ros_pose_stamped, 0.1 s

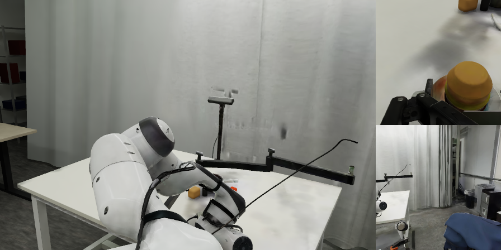R 699 -7 30, 81 41 -42, 45 -89 1, 88. Camera -395 -135 753, 95 18 -25, 18 -98 0
pose: {position: {x: 0.6986, y: -0.0066, z: 0.0299}, orientation: {x: -0.818, y: -0.197, z: -0.526, w: 0.123}}
gripper: {position: 0.0881}

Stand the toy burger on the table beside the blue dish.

pose: {position: {x: 0.6980, y: -0.0049, z: 0.0321}, orientation: {x: -0.823, y: -0.194, z: -0.520, w: 0.122}}
gripper: {position: 0.0486}
